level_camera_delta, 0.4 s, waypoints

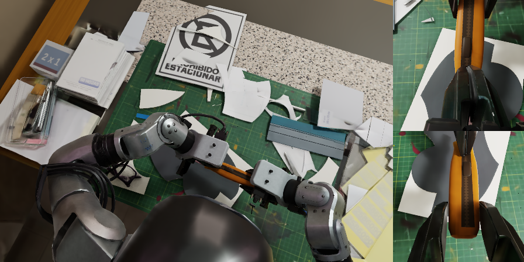R 112 641 83, -65 70 30, 43 2 90, 28. L 46 641 116, 64 71 -30, -43 1 -90, 0. Camera 718, 0 96 29, 100 0 0

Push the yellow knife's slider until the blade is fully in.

R500500501500500500472 L506502495500500500500
